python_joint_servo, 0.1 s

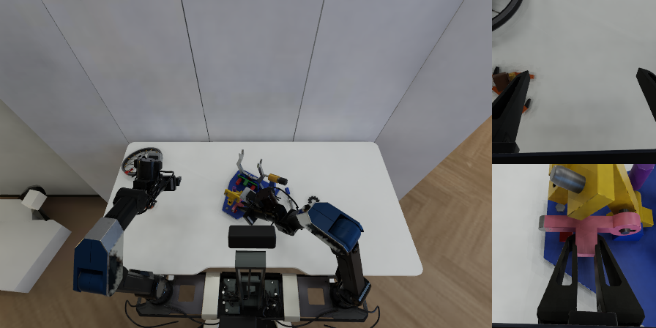R joints 50 115 -47 -34 9 -5, 285 37 52, 43 70 -57, 85 -52 1, 16. L joints -7 84 -60 21 5 -6, 331 307 174, 70 0 -71, 1 -100 1, 95. Camera -139 4 951, 57 2 -82, 2 -100 -1
right.servo_j([0.867, 2.013, -0.818, -0.590, 0.150, -0.086])
right.gripper.move(0.016)
left.servo_j([-0.114, 1.467, -1.046, 0.363, 0.080, -0.104])
left.gripper.move(0.095)

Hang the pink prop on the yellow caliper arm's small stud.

right.servo_j([0.868, 2.027, -0.841, -0.580, 0.150, -0.080])
right.gripper.move(0.000)
left.gripper.move(0.097)
